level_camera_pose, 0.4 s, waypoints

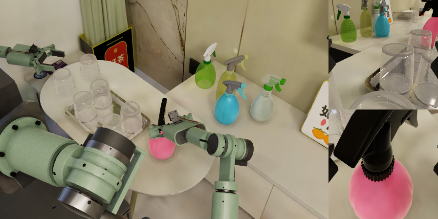R 3 892 796, -37 58 73, 89 0 45, 73. L -398 890 1110, 97 0 -24, -24 1 -97, 74. Camera 1044, 0 72 69, 100 0 0
R501723449463558573589500545073 L401723527597500476476501403074

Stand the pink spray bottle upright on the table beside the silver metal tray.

R507713437463558573589500545075 L401723527597501476476500403075
